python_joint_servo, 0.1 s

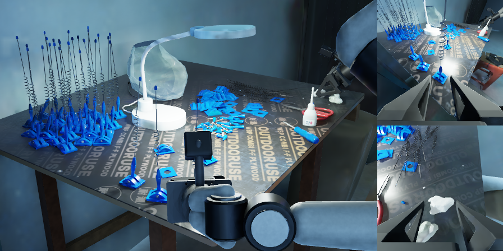R joints 24 59 25 -105 34 30 -34, 434 -454 21, 67 22 -71, 32 -95 0, 70. L joints 56 18 53 -132 23 2 -79, 256 315 70, 69 -63 -35, -67 -74 1, 41. Camera -210 805 486, 64 -65 -40, -71 -70 -1
right.servo_j([0.417, 1.034, 0.440, -1.827, 0.601, 0.516, -0.599])
right.gripper.move(0.070)
left.servo_j([0.971, 0.318, 0.931, -2.298, 0.396, 0.034, -1.374])
left.gripper.move(0.041)

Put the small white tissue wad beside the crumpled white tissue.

right.servo_j([0.543, 1.075, 0.635, -1.959, 0.675, 0.595, -0.641])
right.gripper.move(0.072)
left.gripper.move(0.042)
